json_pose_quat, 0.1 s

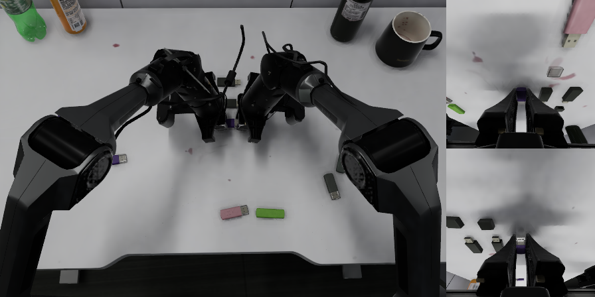R 392 -60 15, 0 26 -96, -100 2 0, 17. L 392 -13 17, -1 -35 -94, 100 0 -1, 18. Camera 0 -1 852, 37 -2 -93, 0 -100 2
{"right": {"position": [0.392, -0.060, 0.015], "rotation": [0.093, -0.694, 0.708, 0.094], "gripper": 0.017}, "left": {"position": [0.392, -0.013, 0.017], "rotation": [0.122, 0.695, 0.697, -0.127], "gripper": 0.018}}

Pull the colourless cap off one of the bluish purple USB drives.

{"right": {"position": [0.394, -0.076, 0.017], "rotation": [0.091, -0.697, 0.705, 0.093], "gripper": 0.008}, "left": {"position": [0.395, -0.013, 0.022], "rotation": [0.128, 0.696, 0.696, -0.124], "gripper": 0.006}}
